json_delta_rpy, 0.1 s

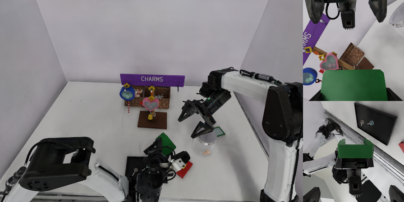R 252 -150 197, -49 73 -48, -15 -62 -77, 89. L 203 -65 133, 96 -28 -2, -18 -58 -80, 74. Camera -163 -11 691, 75 0 -67, 2 -100 2

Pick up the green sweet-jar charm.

{"left": {"position": {"x": 3.4, "y": 11.6, "z": -3.2}, "rotation": {"roll": -1.9, "pitch": 2.5, "yaw": 0.7}, "grip": 0.74}}
